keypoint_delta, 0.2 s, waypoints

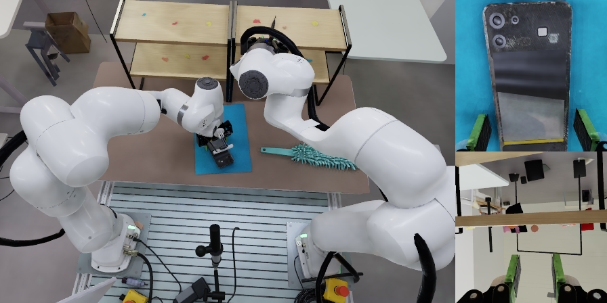R 142 655 707, 20 47 86, -97 0 23, 36. L -30 1030 520, 6 99 -13, -90 0 -45, 86. Camera 1041, 2 90 43, 100 -2 0

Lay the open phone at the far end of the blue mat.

R495499475498503498508503497 L501502500495500500503500503
